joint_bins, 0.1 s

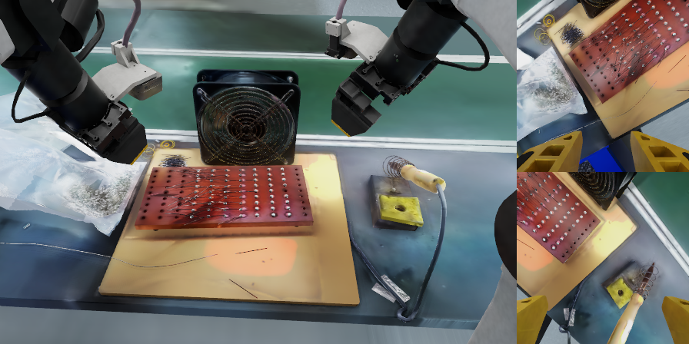R joints 9 100 111 -78 -7 -40, 381 -152 269, 35 18 -92, 73 -66 15, 93. L joints -3 81 86 -74 6 29, 303 201 244, 34 -11 -93, -52 -85 -9, 39. Camera -72 -14 573, 71 4 -71, 5 -100 0

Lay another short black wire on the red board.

118 116 123 125 128 139 255 115 131 119 137 128 146 104
